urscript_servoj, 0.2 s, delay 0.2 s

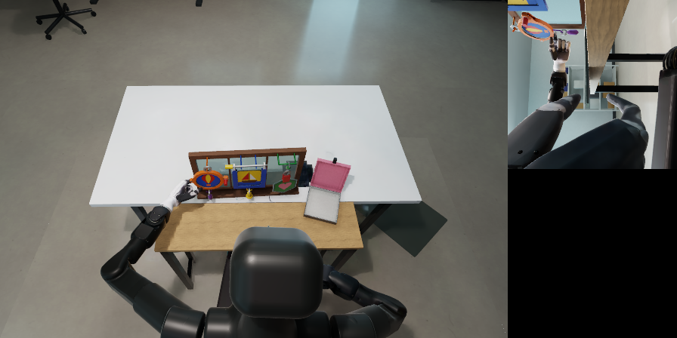R joints -17 -40 54 -26 128 6 -51, 296 -58 -5, 49 87 -1, 0 -1 -100, 32, tips 2 89 168, 1 141 182, -12 97 120, -32 101 120, -51 103 118. L joints -40 58 -52 17 -65 -7 -4, 530 259 150, 15 -99 -1, 98 15 -11, 13, tips -13 114 154, -13 154 160, 5 116 106, 20 117 104, 41 119 104. Camera -81 41 1200, 56 1 -83, 3 -100 1
servoj([-0.3032, -0.6983, 0.9409, -0.4510, 2.2400, 0.1090, -0.8977]) # right
rq_move(162) # right
set_thumb([0.002, 0.089, 0.168]) # right
set_index([0.001, 0.141, 0.182]) # right
set_middle([-0.012, 0.097, 0.120]) # right
set_ring([-0.032, 0.101, 0.120]) # right
set_little([-0.051, 0.103, 0.118]) # right
servoj([-0.6951, 1.0068, -0.9023, 0.2980, -1.1422, -0.1244, -0.0621]) # left
rq_move(219) # left
set_thumb([-0.013, 0.114, 0.154]) # left
set_index([-0.013, 0.154, 0.160]) # left
set_middle([0.005, 0.116, 0.106]) # left
set_ring([0.020, 0.117, 0.104]) # left
set_little([0.041, 0.119, 0.104]) # left

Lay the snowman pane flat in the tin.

rq_move(163) # right
set_index([0.001, 0.140, 0.182]) # right
servoj([-0.6888, 0.9970, -0.9073, 0.3173, -1.1386, -0.1364, -0.0737]) # left
rq_move(255) # left
set_index([-0.013, 0.153, 0.160]) # left
